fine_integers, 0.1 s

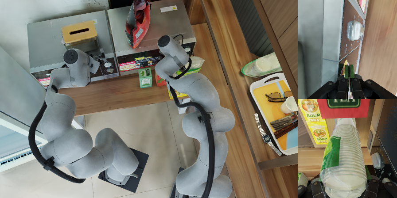R 643 68 195, 22 -35 -91, 85 53 0, 64. L 415 555 267, 36 5 -93, -70 -64 -31, 0. Camera -111 11 1589, 32 12 -94, 35 -94 0
64325,6778,19459,13289,24081,-2926,6366,41540,55509,26678,-26350,12150,-4665,0

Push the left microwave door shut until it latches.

63148,4791,19643,13298,24058,-2924,2343,40458,54991,27930,-26135,11976,-4633,0
